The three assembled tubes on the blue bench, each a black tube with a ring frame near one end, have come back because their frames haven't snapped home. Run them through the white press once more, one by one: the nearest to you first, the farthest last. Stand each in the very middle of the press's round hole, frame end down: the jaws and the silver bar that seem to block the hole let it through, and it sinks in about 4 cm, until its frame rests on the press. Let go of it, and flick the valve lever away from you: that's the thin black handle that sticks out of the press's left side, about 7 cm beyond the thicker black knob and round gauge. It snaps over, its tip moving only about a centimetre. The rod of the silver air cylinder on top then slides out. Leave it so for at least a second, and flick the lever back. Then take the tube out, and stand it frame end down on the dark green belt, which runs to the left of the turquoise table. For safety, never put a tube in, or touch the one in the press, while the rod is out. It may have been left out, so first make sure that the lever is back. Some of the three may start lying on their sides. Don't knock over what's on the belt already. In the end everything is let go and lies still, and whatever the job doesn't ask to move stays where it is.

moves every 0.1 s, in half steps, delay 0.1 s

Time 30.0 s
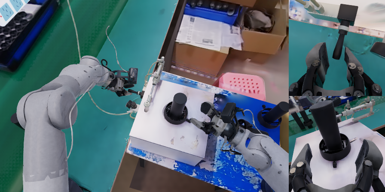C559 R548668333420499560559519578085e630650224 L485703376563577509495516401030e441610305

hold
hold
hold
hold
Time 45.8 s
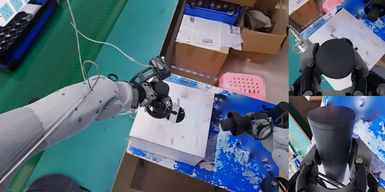C559 R603683330507572569525566429052e633632215 L516643339571556542550500413052e437563257

R457450510514486484490 L453486515503488498490
R455448511516486481490 L440490520502486496490
R443442514519482477490 L430492527501482497490
R442446512519482477490e490466518 L432492530502482499490
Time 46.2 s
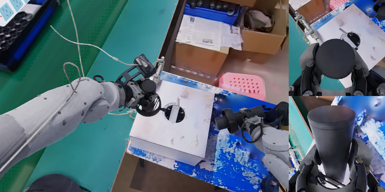C559 R594674332509564577540568439052e631629217 L504643342567556548558501418052e432563253

R439450511519482477490e487462522 L433494532502484499490e467506492
R439454511517484473490 L434496533501484497490e465508496
R437460512517484473490 L435496535502484496490
R433462513519482474490 L436496537503484498490
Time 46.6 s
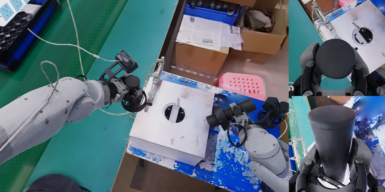C559 R583666335510553584558566452052e629623222 L491644348562556555566501425052e427564252

R433466513519482474490 L434496538503484498490
R432468511519482474490 L434496538503484498490
R432468511519482474490 L432496539503484498490
R432470511517482473490 L434496538502484499490
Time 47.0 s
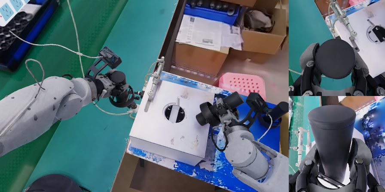C559 R570660337507539592575559469052e625619229 L478645354556556561573501432052e424565252

R432472511518482472490e468464536 L435496540501484497490
R432470511519482474490e465462535 L435500540502484496490
R434472510520482471490 L434502538503484498490
R434472510520482471490 L434502538502484499490
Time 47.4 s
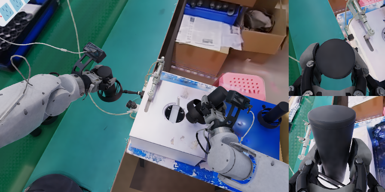C559 R557655340502526596588546486052e619614236 L466647360550556567580501440052e422567254

R434476510520482471490 L432500539502484499490e478512511
R432476511520482471490 L432500539502484499490e477514512
R439480511519484474490 L434500538502484499490
R442482509519484474490 L435500540502484499490
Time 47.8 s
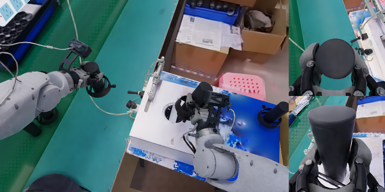C559 R544651341493514599596529503052e611610243 L453648367542556571586501448052e419569256

R451488509518486475490e457468522 L432502539502484499490
R458492507517488478490e458470519 L432502539503484498490
R469498507515488479490 L432504539502484499490
R475504506513490483490 L435502540502484499490
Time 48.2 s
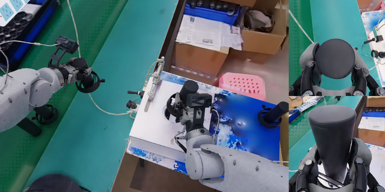C559 R535651343485505599598512515052e604606247 L440650373535556575590501457052e417571260

R484508505511492487490 L433502541503484501490
R486508504509492488490 L433504541502486499490
R492512502506496491490 L433506541502484499490
R494510501506496494490 L435506540503484498490
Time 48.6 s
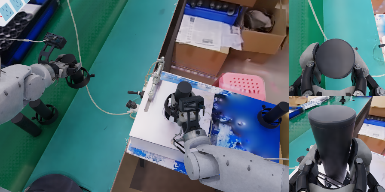C559 R532653343480501598598503520052e601605250 L427653381527556578594501467052e414574264

R496510500504496495490e485492507 L438508540503484501490e481524523
R498510501504498495490e484492505 L436508541503484501490
R499506503504498495490 L443508544503484498490
R499508503 L445508548503484498490
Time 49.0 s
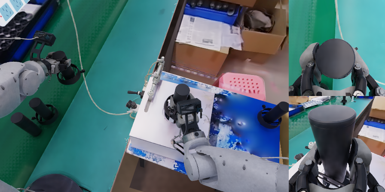C559 R532656343478500598598500522052e599605251 L415656388518556581597501477052e412579270

R500504500 L449516550502484499490
L450518552503484501490
R498494501 L458522554503484501490
R498494501 L463526555502484499490
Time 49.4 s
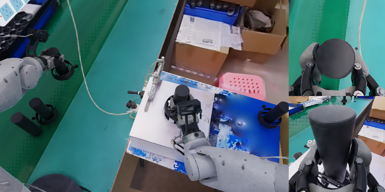C559 R532657343478500598598499522052e599606251 L405661397509556582599502488052e411585278

R498494501 L469530556503484498490
R498494501 L470532558504484500490
R498496501 L476534557503484501490
R498496501e491490501 L479536557502484499490
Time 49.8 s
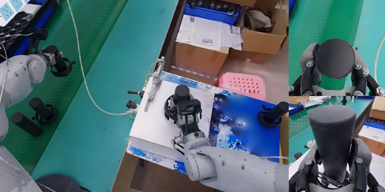C559 R532657343478499598598499522052e599605251 L399669407499556583600501500052e413594287

Re490490499 L482540555502484499490
L484542554503484501490
L489542547503486501490
L492542540503486501490
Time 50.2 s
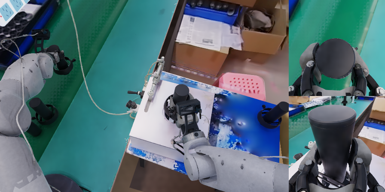C559 R532656343478499597597499522052e598604251 L395679416490556582599501511052e417605296

L494538532503488501490
L498532524503490501490
L498526515503492501490
L500520512
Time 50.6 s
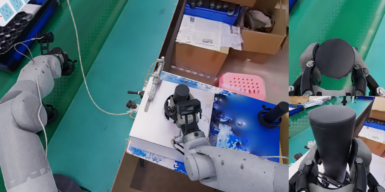C559 R532656344478499598598499522052e598604251 L394688420484556581598502519052e420614301

L501514509503496501490
L502510508
L504508507
L501506506
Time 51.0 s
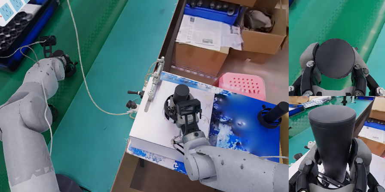C559 R532656344478499597598499522052e598604251 L394692420482556581598502520052e422617302

L501498506
L502496508
L502498508
L502504508
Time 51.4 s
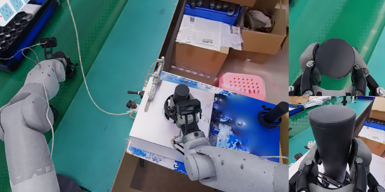C559 R532656344478499597597499522052e598604251 L394694420482556581598503520052e422619302

L502504508
L503502505
L504502502
L505502501
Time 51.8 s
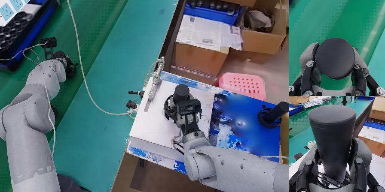C559 R532656344478499597597499522052e598604251 L393694421481555582598502521052e422620303

L505502501
L505502501
L505502501
L504502500
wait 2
R502516499 L503502501499500498534
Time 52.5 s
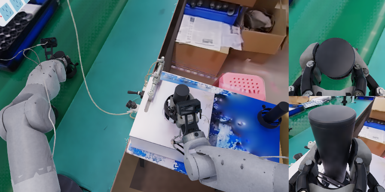C559 R532656344478499597598499522052e598605252 L394694421482554582598502521052e422620303

R501530497 L502502499499500498534
R499552498 L500498500500500500529
R499560498 L498492504503500501509
R499556498 L501480486
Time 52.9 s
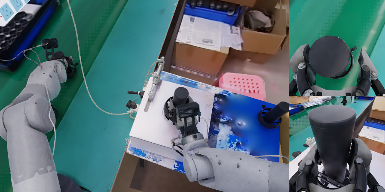C559 R532663343478498597598499522052e597609255 L395695421482555582598501520084e422618302

R499548498 L504474467
R499530498 L508464451500502500500
R500522500 L510462443498506501500
R500510500 L518462442497518502500
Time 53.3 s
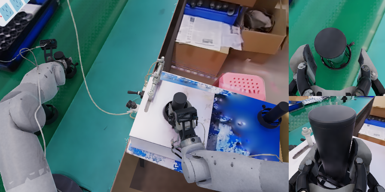C559 R532670343478499598598499522052e597613257 L397689413484555582598502517084e419608298

R499506498 L527466444496528505500
R499502498497500499534 L532472445496530505500
R497502499497500499534 L536476448496530505500
R497500499500500500529 L544480452496532505460
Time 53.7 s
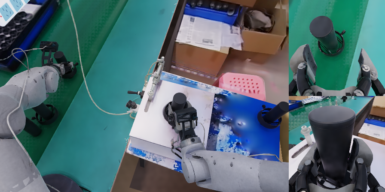C559 R532670344478499598598499522075e597613258 L404683402500557582600507495084e415597290

R499506498500500500510 L546482453496532505460
R504506476 L551484457495534508460
R509504457 L553488461495534508477
R516504441497500499500 L556492466497534507488
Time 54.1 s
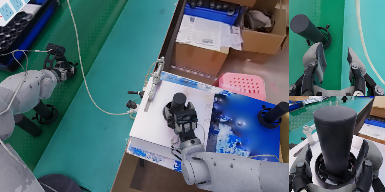C559 R532670339478499597597499522084e598613256 L415681394517560578595511470033e415591286

R521502435496502500500 L557496467497534507500
R537504442493504500500 L560500468497534507500
R551506453493504500500 L562502471497534507500
R564506470493506500500 L563504473497534507500
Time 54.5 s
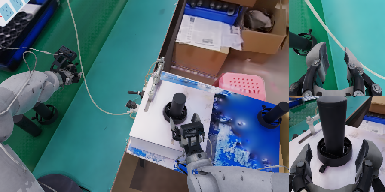C559 R539671328479502598598499521084e604611251 L428681387533563570584514447030e417588285

R569508479493506500500 L564506475497534507500
R573508488492506498500 L565508477497534507500
R576510494492508498500 L566510478497536507500
R576508498495508499500 L566510481497536507500
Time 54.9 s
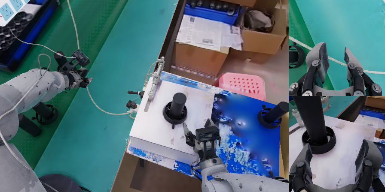C559 R552673325483508598599500517084e610607242 L441683382546567558567516427030e420588286

R574508499493508500500 L566510481499536505500
R575510501493508500500e532496452 L567512483499536505500e509512515
R577506503496508500500e532500452 L567514483497536507500
R579510503496508500500 L569514486499536505500
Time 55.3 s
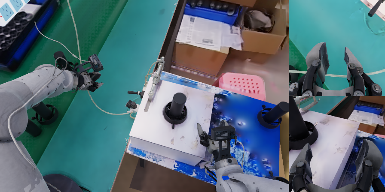C559 R566675325487513598599501513084e615604234 L455685378556571543545517412030e424590290

R578508504495508499500 L567516487499536505500
R578508504493508500500 L566520485497536507500
R576506505495508499500 L565522488497536507500
R576506505495508499500e520502460 L565526491499536505500
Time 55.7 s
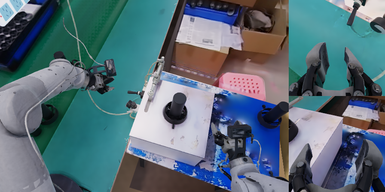C559 R580677326491517598600501509084e618603226 L468689374562574525519517403030e429594295

R576506505495508499500e520506460 L563530492499536505500
R578506504496508500500 L556538496499532505500
R578506504496508500500 L549540503499526505500
R578508504493508500500 L538540505498514504500
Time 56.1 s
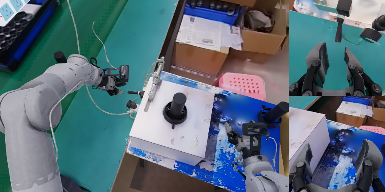C559 R594679327495522598600501504084e621603220 L479696373563577510496516401030e436601301

R576506505495506499500 L532536506
R576506505495506499500e512506474 L524530504
R578508504495508499500e513510476 L520524502
R572506503496508500500 L513512511
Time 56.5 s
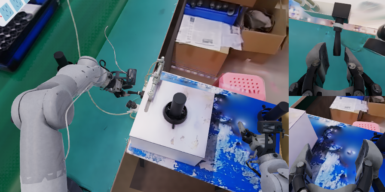C559 R609681328499526596600501500084e622603216 L485702374563577508494515401030e440607304

R566506504496506500500 L509504518
R556506503495504499500 L505500520
R549504503496504498500 L504500518
R539502502497504499500 L505498520
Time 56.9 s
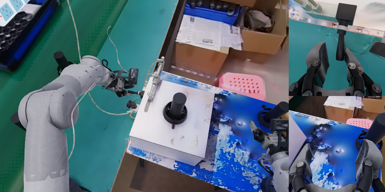C559 R620682328502530595600500498084e623604214 L485703376563578507494514401030e442610305

R534502502e508510490 L506496522
R527502502498504501500e508510490 L505494516
R524502502 L506494513
R518502503 L503492505
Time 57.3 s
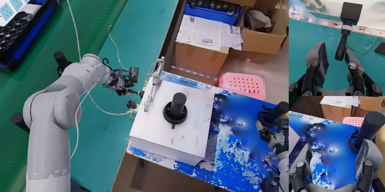C559 R625683329504531595600500496084e624605213 L486704377562578507494513401032e442612305

R517504501497502499500 L502492499
R509506499 L502492499
R509502499 L498494497e510488496
R513502502 L496498493e510486496
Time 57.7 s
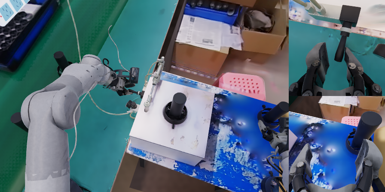C559 R627683329505532595600500495084e624605213 L486703377563577508494515401030e442611305

R517502501 L494500494
R517504501498502501500
R511506498
R503504498
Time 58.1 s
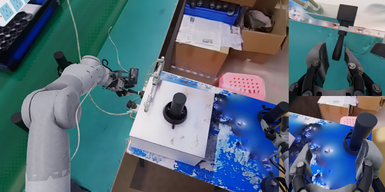C559 R630683329505532594600500494084e624605213 L486703376563577508494515401030e443610305

R502504499
R502504499
R500504500
hold
hold
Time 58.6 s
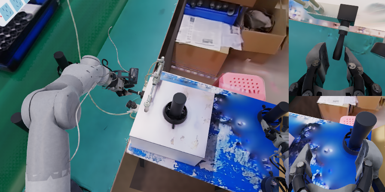C559 R630683329505533594600500494084e624605214 L486703376563577509494516401030e443609305

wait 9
L496500490
L496500482
L495500480
L494500483
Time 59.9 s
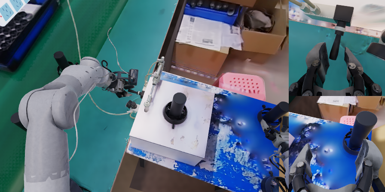C559 R630683329505533594600500494084e624605214 L485702374563577510494517402030e443607304

L495502480
L495504480
L496504486
L496504493
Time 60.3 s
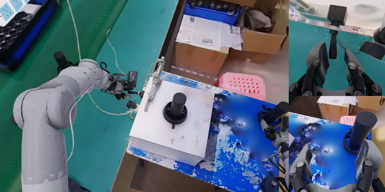C559 R630683329505533594600500494084e624605214 L485702372563577510495517402030e442605303

L500504500
L500504504
L487488506
L477470505
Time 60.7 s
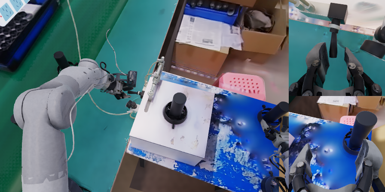C559 R630683329505533594600500494084e624605214 L484702372563577508494515401030e441604302

L471442499501494495500
L475424490499488491500
L498420473496488490540
L519424462496490490540
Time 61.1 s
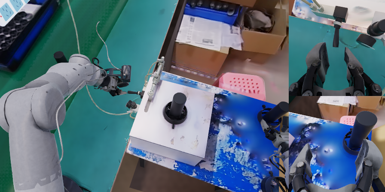C559 R630683329505533594600500494084e624605214 L480689370566574512501515401041e437596298

L533438459496492490540
L536448459496494490523
L539458457496494493512
L541460459497494495500
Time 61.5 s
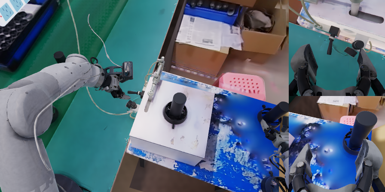C559 R630683329505533594600500494084e624605214 L487678362570570514508512401084e436586290

L545462459499494494500
L545464459498494492500
L545466459496494493500
L547466457497494495500
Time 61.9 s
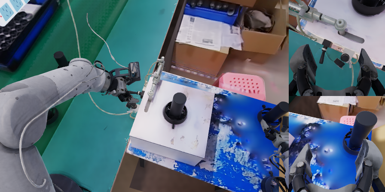C559 R630683329505533594600500494084e624605214 L496670355573566517514509401084e438578284

L549466458499496494500
L551466457498496492500
L552468459498494492500
L554470458499496494500
